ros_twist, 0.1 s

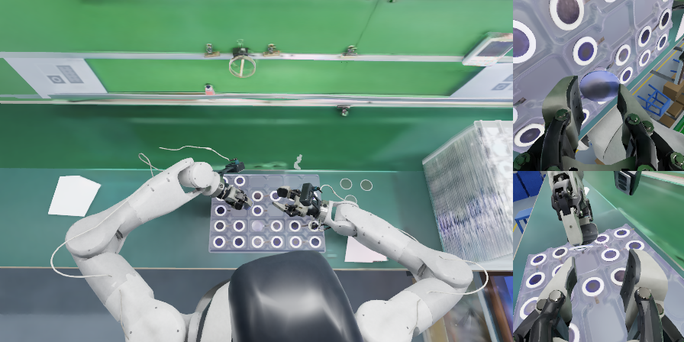R 400 -36 124, 30 95 0, 94 -29 -17, 45. L 389 68 91, -12 -64 -76, -23 -73 65, 36. Camera 70 37 1108, 40 0 -92, 0 -100 0

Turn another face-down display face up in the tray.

right_twist: {linear: {x: 0.000, y: 0.000, z: 0.000}, angular: {x: 0.00, y: 0.00, z: 0.00}}
right_gripper: {position: 0.046}
left_twist: {linear: {x: 0.008, y: -0.047, z: 0.040}, angular: {x: -0.61, y: 0.24, z: 0.21}}
left_gripper: {position: 0.029}
